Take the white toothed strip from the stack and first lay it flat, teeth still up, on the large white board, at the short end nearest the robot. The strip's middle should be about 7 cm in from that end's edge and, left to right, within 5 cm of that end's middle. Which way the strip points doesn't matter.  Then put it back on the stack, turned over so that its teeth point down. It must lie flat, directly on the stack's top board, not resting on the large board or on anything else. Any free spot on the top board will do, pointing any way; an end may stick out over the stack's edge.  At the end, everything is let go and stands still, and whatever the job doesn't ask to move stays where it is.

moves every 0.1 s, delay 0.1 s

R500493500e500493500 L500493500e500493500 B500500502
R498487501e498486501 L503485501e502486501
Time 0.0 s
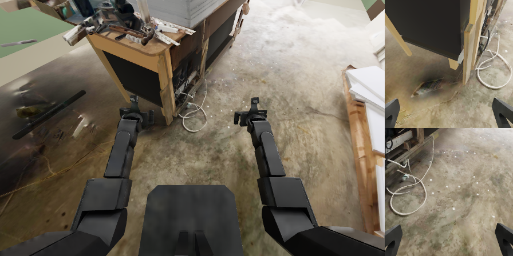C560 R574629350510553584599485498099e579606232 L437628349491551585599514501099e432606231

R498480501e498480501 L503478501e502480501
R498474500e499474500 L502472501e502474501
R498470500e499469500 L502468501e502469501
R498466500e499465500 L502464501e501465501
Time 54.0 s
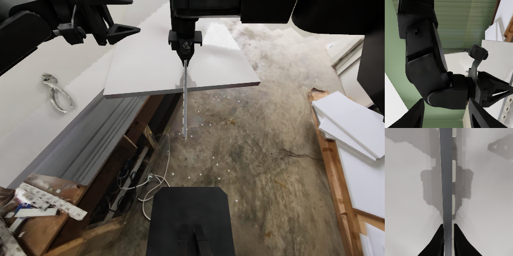C560 R494571359495600502400495498010e551499312 L468530341600501500499600500047e380531273

R502498499498501520491
R502497499499501522491
R500497498498500523491
R500497497498500523491
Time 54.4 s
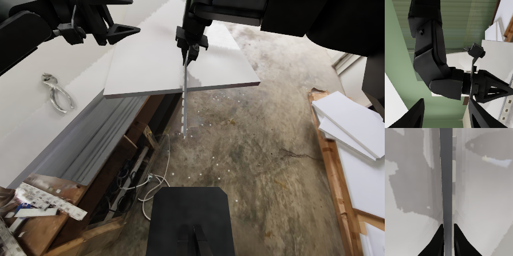C560 R494571360467594501406467498010e566506313 L468530341600501500499600500047e380531273

R499497497498500523491
R500497497498500524491
R502497499499501521491
R503497499499501518491
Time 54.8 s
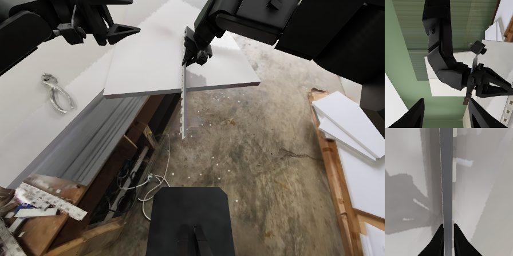C560 R493571359440580500420440498010e578517311 L468530341600501500499600500047e380531273

R502497499499500513491
R502497500499501509491
R502497500499501504491
R502497500
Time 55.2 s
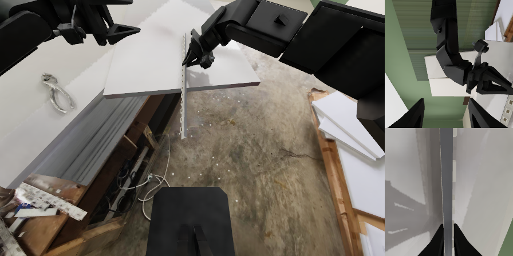C560 R493571359431572500428431499010e583523310 L468530341600501500499600500047e380531273

R502497500
R502497500
R502497500
R502497500
R502497500
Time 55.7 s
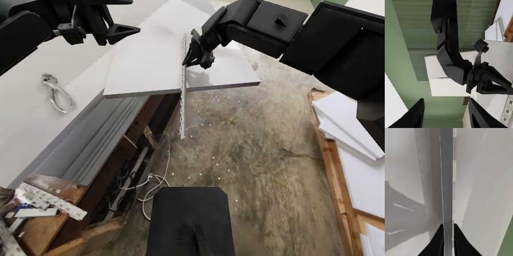C560 R493571359430572500428430499010e584523309 L468530341600501500499600500047e380531273

R501497500
R500497500
R499498500
R499498500
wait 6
R500499500
R500500500
hold
R500501500
R500502500
hold
hold
hold
hold
R500500500500500500514
R500499500500500500506
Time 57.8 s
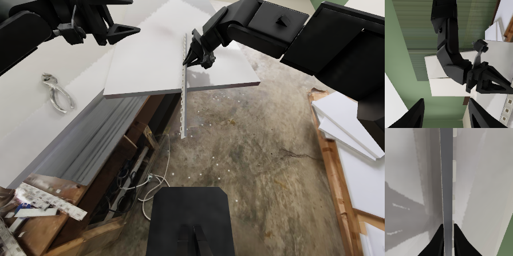C560 R493571359430571500429430499010e584523309 L468530341600501500499600500047e380531273

R501497500500500498513
R502495501500500496507
R503492501501500493515
R505491502501500490512
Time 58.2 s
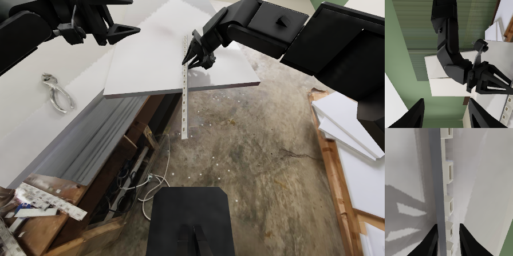C560 R494571359432573499427432502026e583522310 L468530341600501500499600500047e380531273

R505491503502499486517
R504492503503499484512
R503492503503499480511
R504493503503499478506
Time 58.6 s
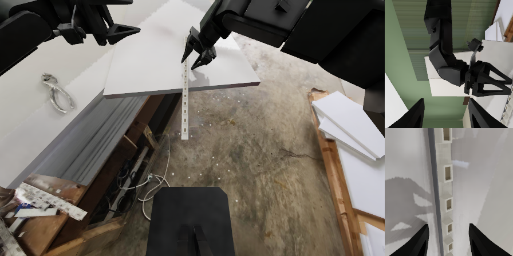C560 R496570358448585497415448501044e577514311 L468530341600501500499600500047e380531273

R503490505503499475500
R503487506503500475500
R501484508504500475500
R501484508504500476500
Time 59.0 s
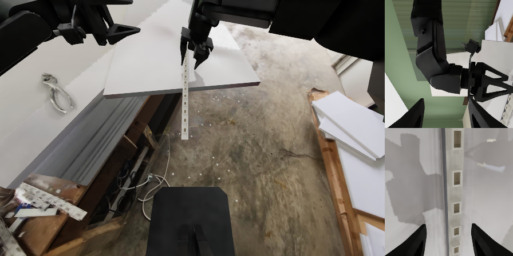C560 R497570357479598496402479499047e563503312 L468530341600501500499600500047e380531273

R502487509504500480500
R502488509504501485500
R504489509504502491500
R504488509504501496500
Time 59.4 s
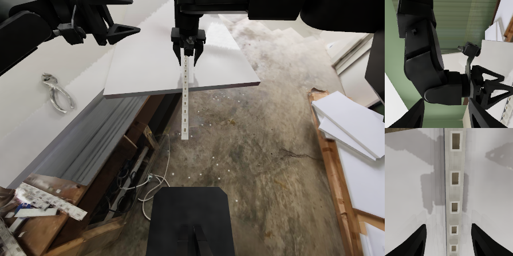C560 R496569357498600496400498499047e550496311 L468530341600501500499600500047e380531273

R504488508503501498500
R504488508503501499500
R503488508504500499500
R503489507504500499500
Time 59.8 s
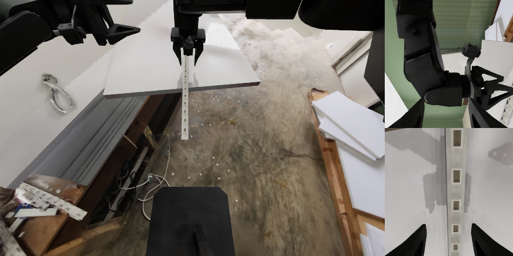C560 R497568357499600497400499499047e549495311 L468530341600501500499600500047e380531273

R503491505
R502496502
hold
hold
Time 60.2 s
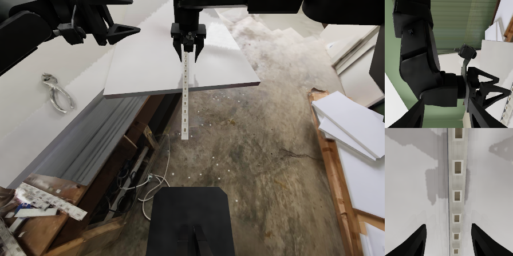C560 R497566359500600500400500499047e549494311 L468530341600501500499600500047e380531273

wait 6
R498501500
R497504500
R495509500499499500500
R492515499
R492517499
R493521496
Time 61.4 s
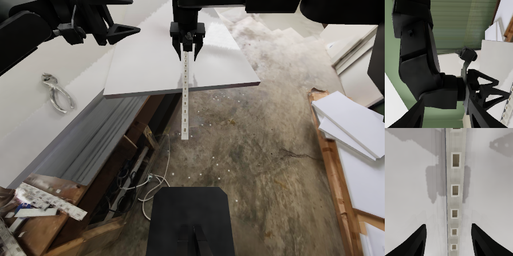C560 R496567360500600502400500498047e548495311 L468530341600501500499600500047e380531273

R497520495
R498516495
R498512496
R498510496
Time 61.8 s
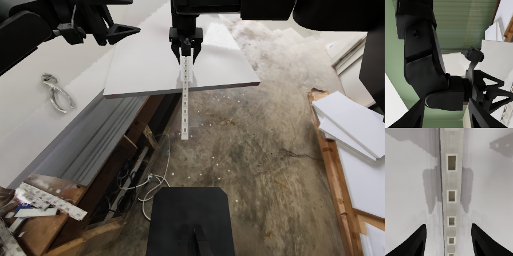C560 R495570360500600501400500498047e547497311 L468530341600501500499600500047e380531273

R498510496
R498510496
R498511496
R498509496
R498504498
hold
